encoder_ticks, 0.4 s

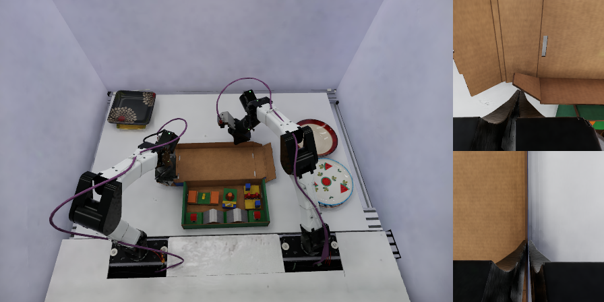R joints 21 137 116 -58 -36 -64, 432 -56 42, -6 61 -79, 100 1 -7, 2. L joints -22 90 55 -44 -6 -22, 252 214 39, 21 3 -98, 3 -100 -2, 0. Camera -158 4 953, 51 -2 -86, -3 -100 1
2292,3603,3372,1386,1634,1320,2,1802,3076,2677,1542,1978,1796,0

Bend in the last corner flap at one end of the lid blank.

2292,3603,3372,1386,1634,1320,0,1844,3144,2858,1470,1994,1844,0
